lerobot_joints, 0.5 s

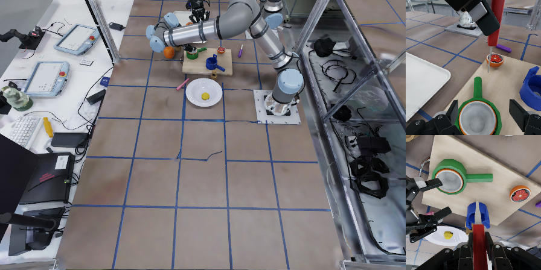R joints 93 -81 105 -99 -56 -298, 452 -63 198, -27 54 -80, -89 -45 -1, 18. L joints -103 -138 -63 -115 56 -208, 514 -31 103, -72 -41 -55, -50 87 0, 74. Camera 462 1122 1000, -2 -48 -88, -100 -1 3
{"right_j1.pos": 93.3, "right_j2.pos": -80.8, "right_j3.pos": 104.6, "right_j4.pos": -98.6, "right_j5.pos": -56.3, "right_j6.pos": -298.3, "right_grip.pos": 22, "left_j1.pos": -102.9, "left_j2.pos": -138.3, "left_j3.pos": -63.3, "left_j4.pos": -114.7, "left_j5.pos": 56.3, "left_j6.pos": -208.0, "left_grip.pos": 91}

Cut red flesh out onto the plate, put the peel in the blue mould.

{"right_j1.pos": 93.3, "right_j2.pos": -80.8, "right_j3.pos": 104.6, "right_j4.pos": -98.6, "right_j5.pos": -56.3, "right_j6.pos": -298.3, "right_grip.pos": 0, "left_j1.pos": -94.5, "left_j2.pos": -111.4, "left_j3.pos": -107.3, "left_j4.pos": -81.8, "left_j5.pos": 45.7, "left_j6.pos": -229.6, "left_grip.pos": 92}
